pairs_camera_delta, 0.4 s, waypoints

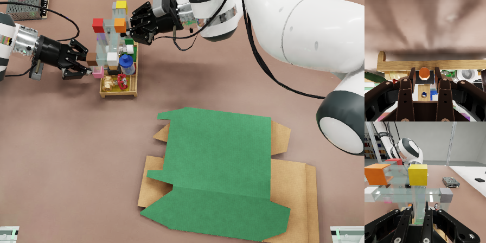R -168 -263 845, -94 13 32, 1 -92 39, 24. L -273 -169 925, 82 24 52, 2 -92 39, 32. Camera 834, 1 -40 -92

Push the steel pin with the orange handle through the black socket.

R: position x=-1 y=+1 z=+3 rotation rx=+0.1 ry=+0.1 rz=-0.2 grip=-24 | L: position x=-1 y=+1 z=-3 rotation rx=-0.1 ry=+0.0 rz=+0.0 grip=-1
